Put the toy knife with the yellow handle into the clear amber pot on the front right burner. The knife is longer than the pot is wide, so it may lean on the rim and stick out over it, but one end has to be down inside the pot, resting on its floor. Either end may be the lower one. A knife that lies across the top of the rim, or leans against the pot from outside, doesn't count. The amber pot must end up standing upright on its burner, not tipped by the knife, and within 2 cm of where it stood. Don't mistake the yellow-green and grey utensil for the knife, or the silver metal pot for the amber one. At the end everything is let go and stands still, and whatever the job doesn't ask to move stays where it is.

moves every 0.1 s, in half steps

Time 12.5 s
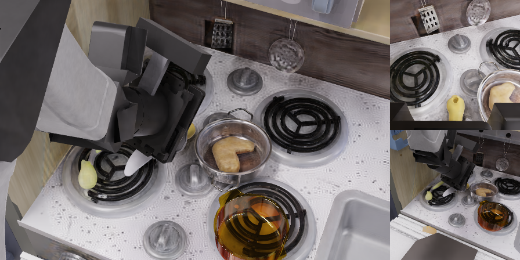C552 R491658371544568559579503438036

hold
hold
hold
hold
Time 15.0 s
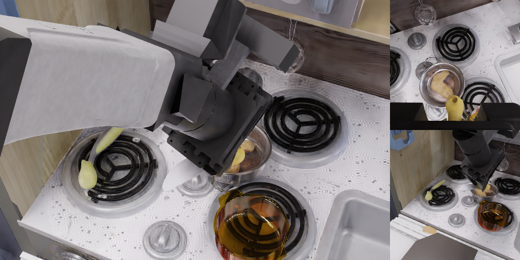C552 R507638346538582542573501432019

R520478427485494511490
R511480439487494509490
R506480448489492509490
R503476460493494507490
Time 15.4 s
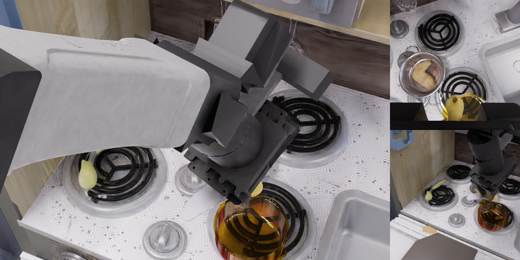C552 R511639337534587536573500432019

R500474474496494504490
R500470480
R501468484500496500490
R505468482500498500490
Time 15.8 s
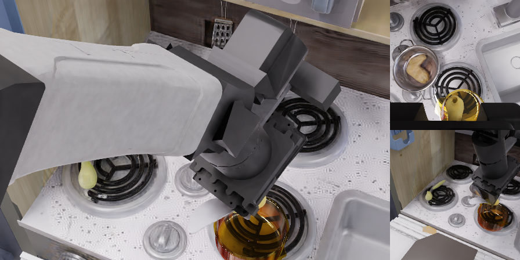C552 R512639334532589534574500433019

R506470480
R505470482498498502490
R503470484
R503470488
